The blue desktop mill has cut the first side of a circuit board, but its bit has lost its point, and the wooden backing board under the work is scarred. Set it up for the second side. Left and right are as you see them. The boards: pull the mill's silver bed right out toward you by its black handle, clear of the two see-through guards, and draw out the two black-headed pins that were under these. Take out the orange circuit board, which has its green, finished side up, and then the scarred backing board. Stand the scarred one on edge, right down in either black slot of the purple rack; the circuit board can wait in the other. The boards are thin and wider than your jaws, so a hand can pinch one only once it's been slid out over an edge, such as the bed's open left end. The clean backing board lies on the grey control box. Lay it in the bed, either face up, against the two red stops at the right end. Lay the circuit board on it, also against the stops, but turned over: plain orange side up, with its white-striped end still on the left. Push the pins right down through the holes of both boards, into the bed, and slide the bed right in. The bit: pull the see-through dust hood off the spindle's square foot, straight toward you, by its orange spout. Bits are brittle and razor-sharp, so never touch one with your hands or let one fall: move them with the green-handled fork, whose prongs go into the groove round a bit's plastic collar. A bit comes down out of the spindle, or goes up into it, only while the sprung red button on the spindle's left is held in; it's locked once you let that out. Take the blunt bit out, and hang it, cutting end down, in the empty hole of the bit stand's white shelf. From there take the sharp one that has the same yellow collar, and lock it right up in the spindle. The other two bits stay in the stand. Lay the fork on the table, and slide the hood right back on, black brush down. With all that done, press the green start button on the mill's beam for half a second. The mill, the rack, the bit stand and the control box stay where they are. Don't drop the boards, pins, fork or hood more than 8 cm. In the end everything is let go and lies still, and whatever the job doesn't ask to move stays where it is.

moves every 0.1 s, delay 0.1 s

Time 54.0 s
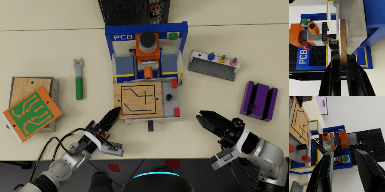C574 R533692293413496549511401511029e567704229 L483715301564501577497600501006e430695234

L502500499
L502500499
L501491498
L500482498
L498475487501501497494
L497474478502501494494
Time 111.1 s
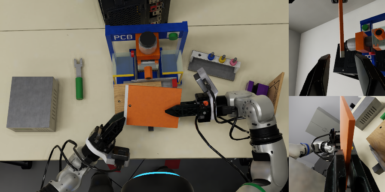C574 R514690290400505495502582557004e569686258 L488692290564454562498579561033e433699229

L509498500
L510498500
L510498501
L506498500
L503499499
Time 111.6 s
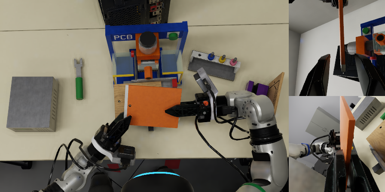C574 R514690290400505495502582557004e569686258 L491691290564454562498580561033e434700231

L502499499500501500466
L502500499500501501466
L502500499499500500480
L502500499
L502500499
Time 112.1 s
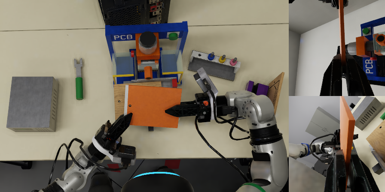C574 R514691290400505495502582557004e569686258 L491691290564455562498580561004e434700231

hold
hold
hold
hold
hold
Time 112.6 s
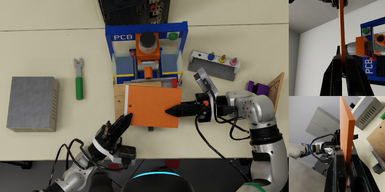C574 R514690290400505495502582557004e569686258 L492691290564455562498580560004e434701231

hold
hold
R500500500501500500528
R500500500501500500528
R500500500501500500520
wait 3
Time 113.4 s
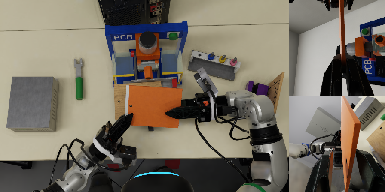C574 R514690290400505495501582558031e569686258 L492691290564455563498580560004e434701231

hold
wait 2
R515499500
R530499501
R529501502
R522506505503504496500
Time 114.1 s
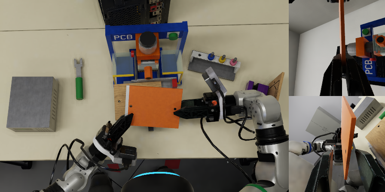C574 R520690290400505495501581558031e571684257 L492691290564455562498580560004e434701230

R518509507508506493500
R511513509513509490500 L496506499493499500496
R501515510516510489500 L492512497485498500496
R495514511517511488500 L489516496479496499496
R494512511518511489500 L489515497478495498496
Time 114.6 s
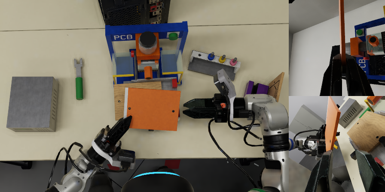C574 R525696292401516506516573566031e574684253 L491693289564460566497584554004e433699229

R495511511518512489500 L488515498478495498496
R496511510518512489500 L488515498478496499496
R497510510518511488500 L487516500478496499496
R498510510518511487500e503506485 L486517502478495499496
R499510509516511488500e502505486 L480517512482496499496
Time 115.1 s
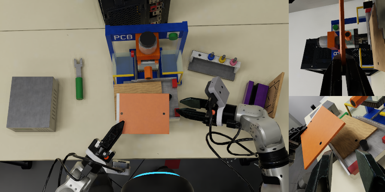C574 R521704296409530530541547578031e575689246 L486701288558486580496598520004e429693223

R500509507514510490500 L478515520486497499496
R500508506511508491500 L478514523490498499496
R501504505508506494500 L483511516493497499496
R501505505507505494500 L489511513496498500496
R502507504507506494500 L494511513
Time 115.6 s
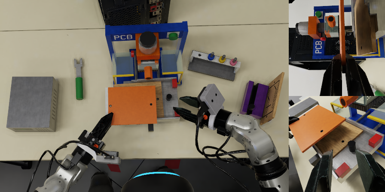C574 R521708299418535546555527579031e575692242 L479705295555499583498600503004e427689226

R501507504507506494500 L495512514
R501507503506505494500 L496512511
R500506502505504495500 L496510509
R501505501503503497500 L496508506
R500507502505504496500 L496506504
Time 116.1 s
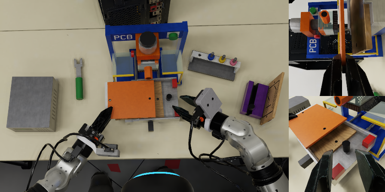C574 R521710300424535554562516577031e574694239 L478709299555499583498600503004e428692229

R501509503507505494500 L496503502
R500510503509506492500 L497501502
R500508502507505493500 L497501502
R500505501504503496500 L497501502
R500503500502501498500 L497501502
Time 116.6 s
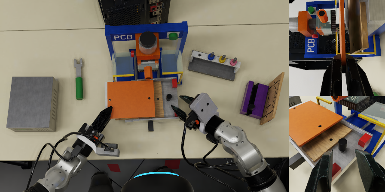C574 R520713302430535562567504574031e573696237 L478710300555500583497600502004e428692229

R500503499 L497501502
R500503499 L497501502
R500503498 L497501501
R500503498 L498501501
R500503499
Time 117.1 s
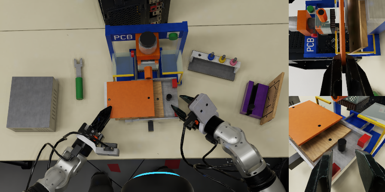C574 R520713302431535563568502574031e573696237 L478710300555500584497600502004e428692229

R500502499
R501502499
R501502499
R501502499
R501502499
R501502499
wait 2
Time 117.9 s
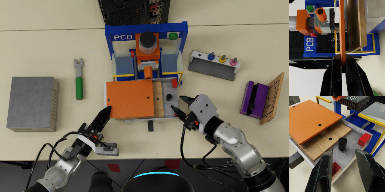C574 R520713302431535563568502574031e573696237 L477710300554500584497600502004e428692229

R495505505 L500503501
R489508510 L500507501
R485511513 L500511500
R486513513 L501513499
R491510509 L502509498
R496506504 L502505498
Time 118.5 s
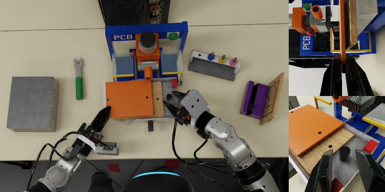C574 R515716306430534563568502574031e570699241 L477713301554500584498600502004e429694230

R499503501499500499469 L501503499
R499501500500500500469 L501503499
R501502501500501499482 L501503499
R501502501500500499486 L501502499
R501502501499500499486 L501502499
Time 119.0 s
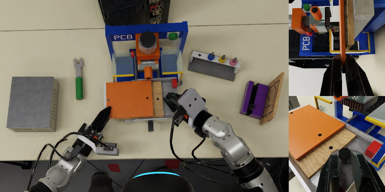C574 R514716306430534563567502574014e569699242 L477713300554499584498600502004e429694230

R501502501499501499486 L501502499
R501502501 L501502499500500501526
R501502501 L501502499500500501526
R502502501 L502502499500500500519
R502502501 L501502499
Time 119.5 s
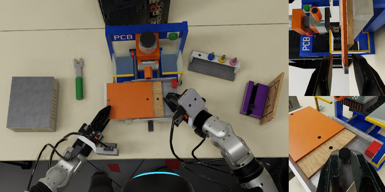C574 R514716306430535563567502574014e569699243 L477713300554499584497600502027e429694230

R502502501 L501502499
R502502501 L501502499
R502502501 L501502499
R502502501 L501502499
R501502501 L501502499
R501494501 L493502495
R501485501 L485502492
R501477500 L479501490
